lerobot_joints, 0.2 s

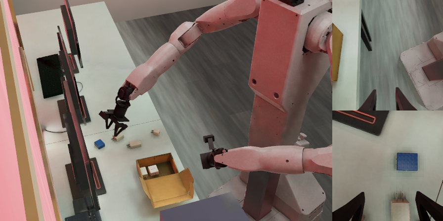R joints -10 -51 27 74 -59 -40 -5, 592 -511 98, 49 -1 -87, 0 -100 1, 64. L joints 39 36 -80 -92 9 12 53, 387 -53 132, -28 -60 -75, -91 41 1, 23. Torso joints -144. Base. Head -44 60. Camera 1360 852 1548, -48 -59 -65, -78 63 0
{"right_j1.pos": -10.3, "right_j2.pos": -51.3, "right_j3.pos": 27.3, "right_j4.pos": 74.0, "right_j5.pos": -58.7, "right_j6.pos": -40.0, "right_j7.pos": -5.2, "right_grip.pos": 72, "left_j1.pos": 39.4, "left_j2.pos": 35.9, "left_j3.pos": -80.1, "left_j4.pos": -92.3, "left_j5.pos": 8.6, "left_j6.pos": 12.2, "left_j7.pos": 52.5, "left_grip.pos": 26, "t1.pos": -144.2, "forward.pos": 0.0, "left.pos": 0.0, "turn_left.pos": 0.0, "pan.pos": -43.8, "tilt.pos": 59.6}

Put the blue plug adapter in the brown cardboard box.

{"right_j1.pos": -12.4, "right_j2.pos": -50.7, "right_j3.pos": 29.1, "right_j4.pos": 69.9, "right_j5.pos": -60.2, "right_j6.pos": -39.2, "right_j7.pos": -5.5, "right_grip.pos": 73, "left_j1.pos": 39.4, "left_j2.pos": 35.9, "left_j3.pos": -80.1, "left_j4.pos": -92.3, "left_j5.pos": 8.6, "left_j6.pos": 12.2, "left_j7.pos": 52.5, "left_grip.pos": 27, "t1.pos": -144.2, "forward.pos": 0.0, "left.pos": 0.0, "turn_left.pos": 0.0, "pan.pos": -43.8, "tilt.pos": 59.6}
